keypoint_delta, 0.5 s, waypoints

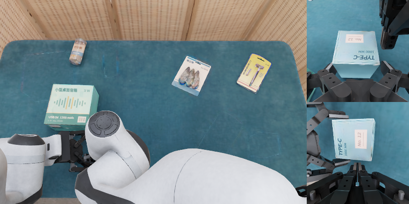R -165 769 82, -19 97 -14, 96 22 19, 1. L -210 809 122, 72 68 13, 20 -2 -98, 85. Camera 859, 1 93 37, 100 -1 0

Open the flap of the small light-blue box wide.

R501499499506501501497499499 L504505506499502503500498503
